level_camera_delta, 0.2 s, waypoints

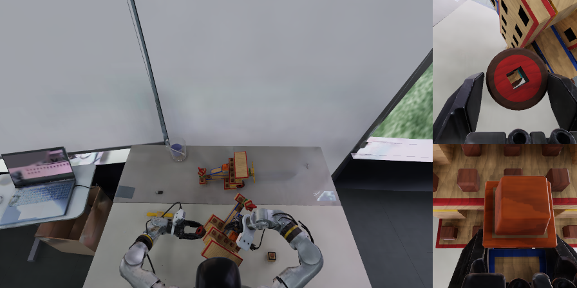R 40 896 326, -66 75 5, -72 -65 24, 31. L -86 937 337, 98 17 -6, 1 -39 -92, 52. Camera 1086, -1 76 65, 100 2 0

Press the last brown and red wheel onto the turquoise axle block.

R500500500500500500469 L506496508502496496459
